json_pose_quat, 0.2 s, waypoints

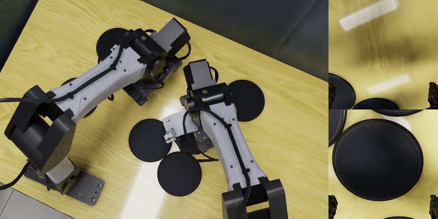R 257 -36 53, -1 -2 -100, 72 69 -2, 94. L 304 112 84, 6 -3 -100, 93 -36 7, 94. Camera 62 -20 1059, 19 8 -98, 40 -92 0
{"right": {"position": [0.257, -0.036, 0.053], "rotation": [0.000, 0.394, 0.919, -0.011], "gripper": 0.094}, "left": {"position": [0.304, 0.112, 0.084], "rotation": [0.030, 0.825, 0.564, 0.014], "gripper": 0.094}}

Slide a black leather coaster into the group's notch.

{"right": {"position": [0.231, -0.014, 0.060], "rotation": [0.011, 0.376, 0.926, 0.017]}, "left": {"position": [0.300, 0.118, 0.079], "rotation": [0.001, 0.835, 0.550, -0.004]}}
